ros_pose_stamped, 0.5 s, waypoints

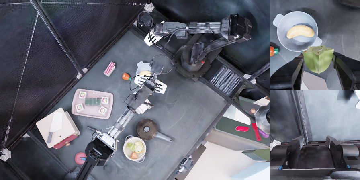R 241 -376 131, 41 -1 -91, 4 100 1, 49. L 72 -188 161, 18 -51 -84, -95 -32 -1, 42. Camera -121 151 1301, 19 -21 -96, -75 -66 -1
right_pose: {position: {x: 0.2409, y: -0.3755, z: 0.1310}, orientation: {x: 0.020, y: 0.978, z: -0.001, w: 0.207}}
right_gripper: {position: 0.0485}
left_pose: {position: {x: 0.0717, y: -0.1885, z: 0.1612}, orientation: {x: 0.780, y: -0.559, z: 0.232, w: 0.160}}
left_gripper: {position: 0.0416}

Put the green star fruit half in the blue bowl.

right_pose: {position: {x: 0.2410, y: -0.3755, z: 0.1310}, orientation: {x: 0.020, y: 0.978, z: -0.001, w: 0.208}}
right_gripper: {position: 0.0496}
left_pose: {position: {x: 0.1221, y: -0.2081, z: 0.1119}, orientation: {x: 0.750, y: -0.589, z: 0.235, w: 0.186}}
left_gripper: {position: 0.0248}
